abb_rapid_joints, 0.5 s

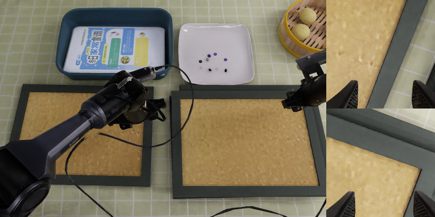R joints -12 99 -74 6 55 -35, 379 -354 112, 25 4 -97, 36 -93 5, 49. L joints -40 106 -84 5 63 -60, 318 62 99, 13 -4 -99, 33 -94 8, 45. Camera 3 -7 866, 41 1 -91, 2 -100 0
T_ROB_R: MoveAbsJ [-12.3,99.4,-74.3,5.6,55.2,-34.8], vmax, fine, tool0;
T_ROB_R: g_MoveTo 49.5;
T_ROB_L: MoveAbsJ [-40.4,106.4,-83.8,4.6,63.3,-60.4], vmax, fine, tool0;
T_ROB_L: g_MoveTo 45.2;

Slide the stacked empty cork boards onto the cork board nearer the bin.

T_ROB_R: MoveAbsJ [-18.0,98.6,-73.5,3.6,61.4,-27.7], vmax, fine, tool0;
T_ROB_R: g_MoveTo 49.9;
T_ROB_L: MoveAbsJ [-49.1,114.7,-93.8,6.1,68.3,-58.3], vmax, fine, tool0;
T_ROB_L: g_MoveTo 49.6;
